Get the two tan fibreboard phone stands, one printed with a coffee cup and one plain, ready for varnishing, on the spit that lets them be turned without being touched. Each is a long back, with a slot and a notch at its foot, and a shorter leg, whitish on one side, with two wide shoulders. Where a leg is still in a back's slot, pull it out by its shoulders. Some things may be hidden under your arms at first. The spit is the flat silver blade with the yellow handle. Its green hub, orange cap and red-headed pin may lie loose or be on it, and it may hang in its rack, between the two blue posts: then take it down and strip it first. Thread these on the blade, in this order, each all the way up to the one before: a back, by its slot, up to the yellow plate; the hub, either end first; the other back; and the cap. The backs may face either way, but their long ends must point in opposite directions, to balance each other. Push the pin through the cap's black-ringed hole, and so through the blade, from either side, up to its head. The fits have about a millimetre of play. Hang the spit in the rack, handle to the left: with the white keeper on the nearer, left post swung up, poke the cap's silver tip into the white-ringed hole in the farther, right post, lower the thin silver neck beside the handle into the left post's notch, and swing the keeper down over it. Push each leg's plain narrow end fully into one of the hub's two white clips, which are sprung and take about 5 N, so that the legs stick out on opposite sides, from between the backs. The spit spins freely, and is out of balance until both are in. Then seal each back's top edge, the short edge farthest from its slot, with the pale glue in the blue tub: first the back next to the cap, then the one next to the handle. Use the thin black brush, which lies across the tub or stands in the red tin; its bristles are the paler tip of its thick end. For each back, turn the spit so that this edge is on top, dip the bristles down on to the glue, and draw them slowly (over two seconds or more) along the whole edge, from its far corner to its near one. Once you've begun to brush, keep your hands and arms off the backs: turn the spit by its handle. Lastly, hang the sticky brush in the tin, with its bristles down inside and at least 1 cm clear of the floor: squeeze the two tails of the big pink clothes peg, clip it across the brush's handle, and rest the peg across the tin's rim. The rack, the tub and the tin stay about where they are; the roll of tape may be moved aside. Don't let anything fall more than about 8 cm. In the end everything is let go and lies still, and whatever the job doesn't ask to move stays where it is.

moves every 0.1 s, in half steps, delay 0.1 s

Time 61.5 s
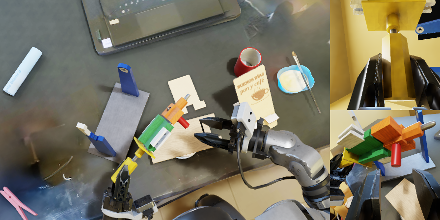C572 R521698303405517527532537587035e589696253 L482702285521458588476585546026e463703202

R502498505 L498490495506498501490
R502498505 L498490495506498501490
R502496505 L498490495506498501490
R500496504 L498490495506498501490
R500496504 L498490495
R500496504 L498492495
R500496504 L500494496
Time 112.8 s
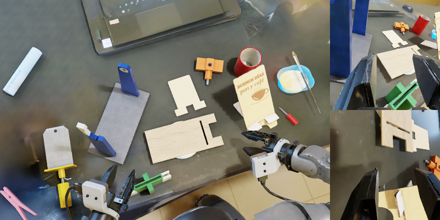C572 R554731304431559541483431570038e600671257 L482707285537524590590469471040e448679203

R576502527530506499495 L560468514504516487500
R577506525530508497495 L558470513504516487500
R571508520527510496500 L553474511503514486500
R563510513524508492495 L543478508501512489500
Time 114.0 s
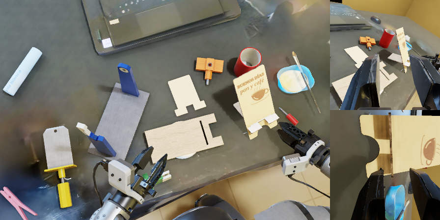C572 R576732313438538568485408537028e598680255 L501695291556511582578460452034e448688214

R521508497509504491500 L513492500500504496500
R520508496508502493500 L513494500
R514506498505502494500 L509496500
R512506495 L507496499
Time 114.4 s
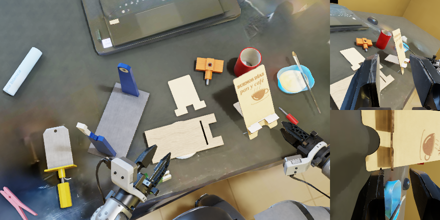C572 R578732314439534572483406530028e598682254 L503694292558510581577459451034e449689215

R510506494 L505496498
R509504496 L506496496
R509504496 L506496496
R509504496 L505496498
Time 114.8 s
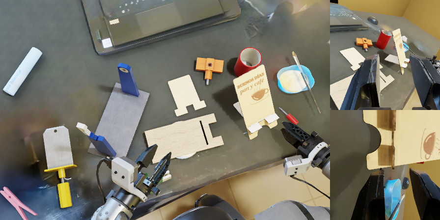C572 R578733313440534572482406530028e598682254 L503694291558510581577459450034e449689215

R509504496 L505496498
R509504496 L505496498
R509504496 L504498497
R508504497 L504496497
R506504496 L505496498
R507506495 L505496498
R507504495 L504498497
R509504496 L504498497
R509504496 L504496497
R509504496 L504498497
R509504496 L504498497
R508504497 L504498497
R509504496 L504498497
R509504496 L504498497
R509504496 L504498497
R509504496 L503498499
R509504496
R508504497
R505502498
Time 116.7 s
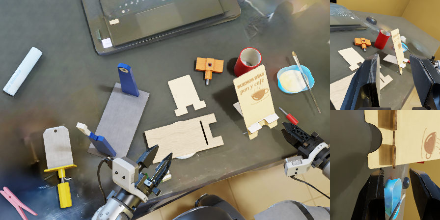C572 R579733313440535572482407531028e598682254 L503694291558510581576458450034e449689215

hold
hold
hold
hold
R493504510500500500486
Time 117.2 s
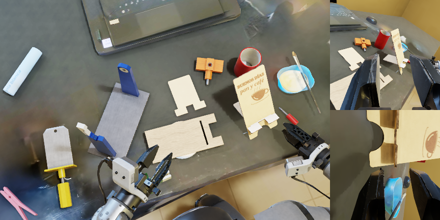C572 R579733313441536572481407531028e598682254 L503694291558510581576458450034e449689215

R484508519499500502486
R476512530501500503492
R474518530
R481516524
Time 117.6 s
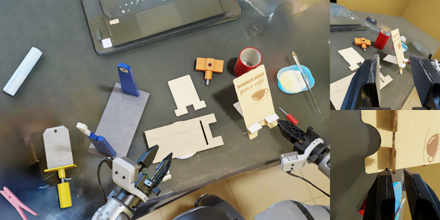C572 R575734317440534572482406530015e597684256 L503694291558510581576458450034e449689215

R487512516
R494506508
R496502503
R499500502498500504485
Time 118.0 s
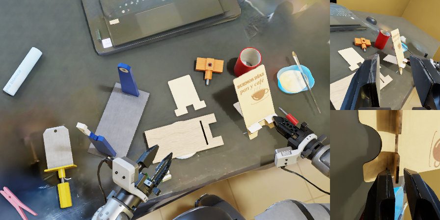C572 R574736319440535572481407530015e596686258 L503694291558510581576458450034e449689215

R497500501498500504485
hold
hold
hold
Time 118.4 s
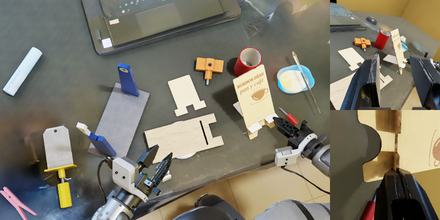C572 R574736319440535572482407531002e595686258 L503694291558510581576458450034e449689215

hold
R497494501504500504499
R497486501509500504499
R498470499518500509499
R497456501525500513499
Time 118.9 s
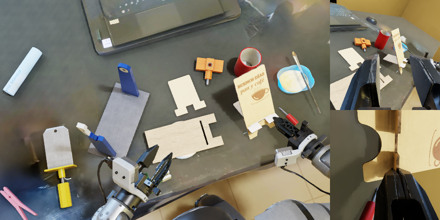C572 R574734319439531573484405528002e596686258 L503694291558510581576458450034e449689215

R498456504523500512499
R498464504520500510499
R499480502513498506499
R501488503507500504498
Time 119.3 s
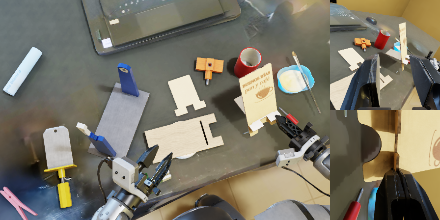C572 R574729319438520576490402517003e596685257 L503694291558510581576458450034e449689215

R502496501
R499496502
R499496502
R499496502
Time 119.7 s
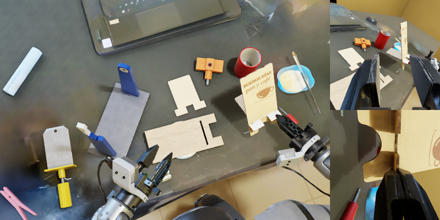C572 R574729319438520576490402517003e596685257 L503694291558510581576458450034e449689215

R499496502
R501496503
R501496503
R501496503
R499494502
R499494502
R499494502
R501494503
R501494503
R501494503
R501496503
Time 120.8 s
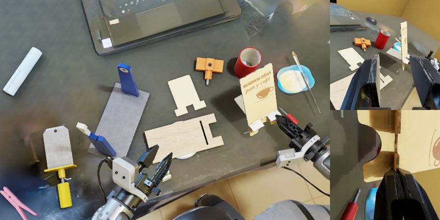C572 R574728319437519576490402517003e596685257 L503694291558510581576458450034e449689215

R501496503
R501496503
R501496503
R501496503
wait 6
R491496500500496500498
R480492499502494501498 L502500501
R455480496504484502498 L504500504
R436472495505478503498 L505502507499500497500
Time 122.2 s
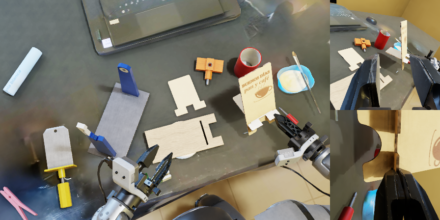C572 R572727319436517575491402515003e596685256 L503694291558509581576458450034e449689216

R442474496504480502498 L504504506
R440472495504482502498 L501506507
R435468492504480502498 L503504508
R430464492505478503498 L503506508
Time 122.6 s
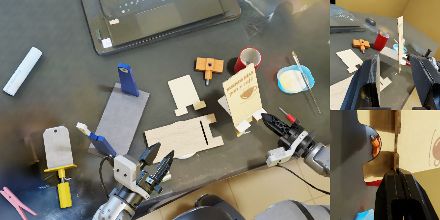C572 R562723318428515567491401512003e597684256 L504694293559508581575457450034e449690217

R428462493505476503498 L504506506
R425464489505476503498 L504506509
R429466489505478503498 L505504507
R428462488507478504498 L504506509
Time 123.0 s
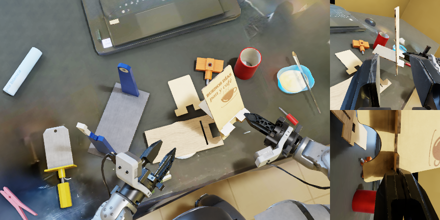C572 R548716316418512556491401508003e597682258 L505694294559508581575457450034e450691219

R428462488505476503498 L503506508
R430464487505476503498 L503506508500500500500
R453478490504484502498 L500506504
R462484490502488501498 L500504504
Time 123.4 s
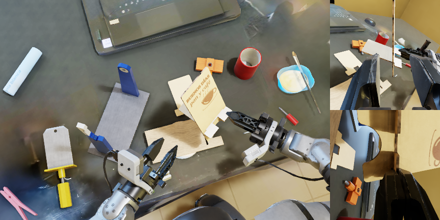C572 R538711315412509546492400504003e597683260 L506694295559508581575456450034e450692220

R464484491502490501498 L503502504
R462480492504488502498 L503502504
R468482493502490501498 L503502504
R472486493502490501498 L500504504
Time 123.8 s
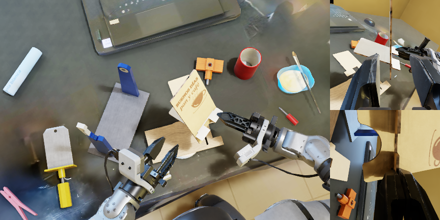C572 R532708314409508541492400502003e596683262 L506694296559508581575456450034e450692221

R477488493502492501498 L500504504
R483490494502494501498 L499504502
R483492494502494501498 L501502503
R482490496502494501498
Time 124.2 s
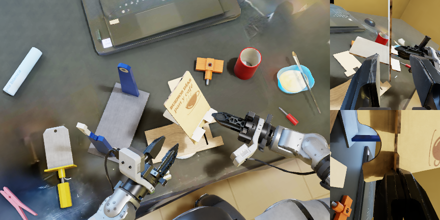C572 R530707313408508539492400502003e596683263 L507694296559508581575456450034e451693221

R480488495502492501498
R485490495502494501498 L499504502
R488492496
R493496496
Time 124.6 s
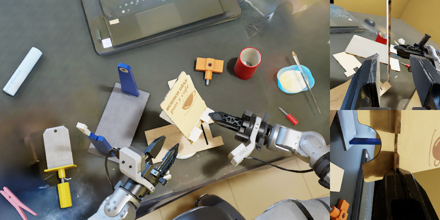C572 R528706313407507537492400501003e595683264 L507694296559508581575456450034e451693222

R493496496
R495496497
R495496497
R495496497
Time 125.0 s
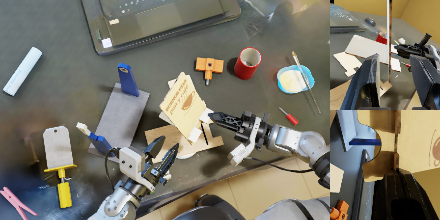C572 R528706313407507536493400501003e595683264 L507695296559508581575457450034e451693222

R495496497
R495496497
R495496497
R495496497
R495496497
R495496497
R495496497
R495496497
R496498498
R496498500
R496498500
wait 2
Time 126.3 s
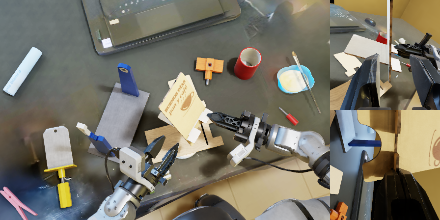C572 R527706312407507536493400501003e595683264 L507695296559508581575457450034e451693222

hold
L510502512
L517502524501498498500
L525506539
L527510545
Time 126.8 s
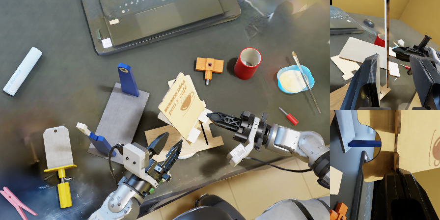C572 R527706313407507536493400501003e595684264 L509694299559507581574456449034e452694225

L524512541
L519514534
L513510524
L509506518
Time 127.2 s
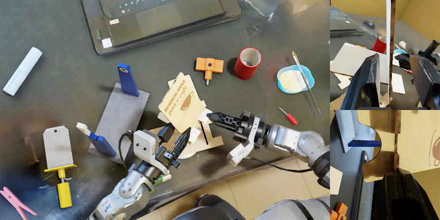C572 R527706313407507536493400501003e595684264 L514695306558507581575456450034e456697232

L504502509
L500502504
L501500503500500500466
L501498503500500500466
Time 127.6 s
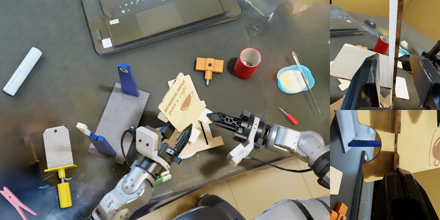C572 R527706313407507536493400500003e595684264 L514696307558508581576457451020e457697234

L502498501500500500480
hold
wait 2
R500498500496500496498
R501498498494500490498
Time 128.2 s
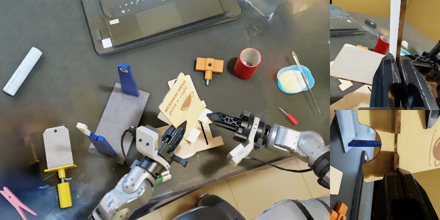C572 R527706313407507536492400501003e595682264 L514697308557509581576457451003e457697234

R501496498486500479498 L500496500
R503494499483502471498
R502492501477502466498 L497496501
R502492501475502465499 L497496501
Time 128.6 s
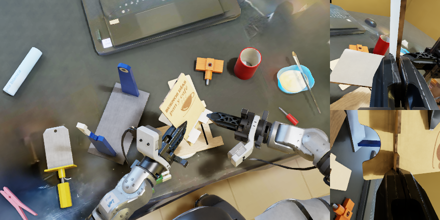C572 R527706312409522534479403508002e597678265 L514697307558509581576457451003e457697234

R504490500479502470499 L496496503
R508490497483504476499 L496496503
R514486494489504486499 L493498505
R521482490493502492499 L489500508
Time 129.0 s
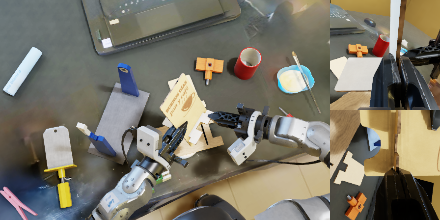C572 R529704311416543531461410521002e598669266 L515697307558509581575457450003e457697234

R529478487 L486500511
R533474483 L483502512
R534472481 L480500513
R531472482 L480500513
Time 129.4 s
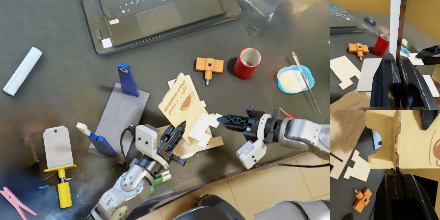C572 R534702308416545531460411523003e600666261 L513698308559510580575456450003e457697234

R522476487 L481498511
R519480489 L485498508
R515484492 L487498507
R515488492 L487498507
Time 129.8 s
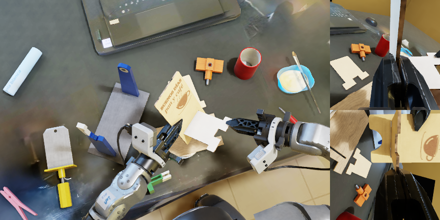C572 R538699306416545531460411522003e601665257 L512699309559509580575456450003e457697234

R515488492 L487498507
R514490494 L487498507
R514490494 L487498507
R513490493 L487498507
